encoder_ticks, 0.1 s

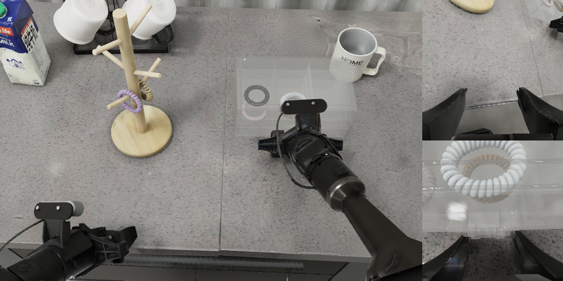R joints 17 102 -70 -27 27 39, 449 -185 23, 63 0 -78, 2 -100 1, 53. L joints -35 51 -29 -7 23 -31, 217 140 71, 61 -44 -66, -11 -87 48, 55. Camera -7 -33 793, 50 2 -87, 4 -100 0
2241,3214,1257,1745,2353,2492,53,1655,2628,1713,1964,2310,1696,55

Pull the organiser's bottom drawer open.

2235,3220,1250,1755,2344,2480,28,1658,2665,1714,1961,2310,1694,56
